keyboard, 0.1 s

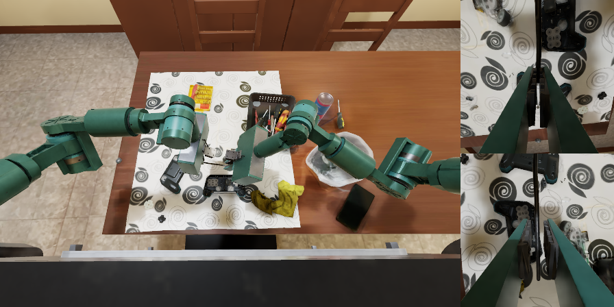R -4 673 252, -49 87 8, 17 0 98, 13. L -98 663 267, 0 100 0, -16 0 -99, 4. Base. Head 0 66. Camera 800, 0 92 40, 100 0 0

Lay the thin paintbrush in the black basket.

R> x13 L> x4
